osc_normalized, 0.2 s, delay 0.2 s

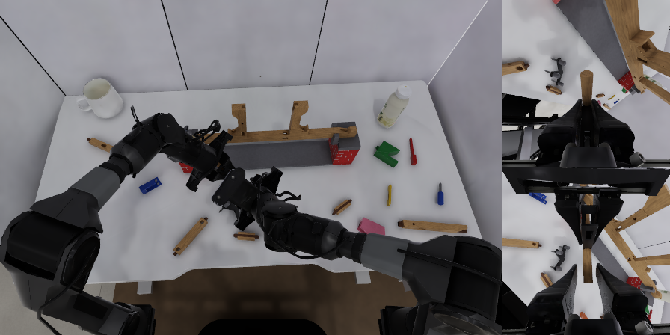R 270 40 169, 61 25 -75, 72 -56 40, 31. L 313 90 165, 2 -55 -83, 73 -56 39, 16. Camera -5 23 834, 44 2 -90, 1 -100 -2

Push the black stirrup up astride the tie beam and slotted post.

[-0.001, 0.001, 0.002, 0.000, 0.000, 0.000, 0.40, 0.000, 0.000, 0.000, 0.000, 0.000, 0.000, 1.00]
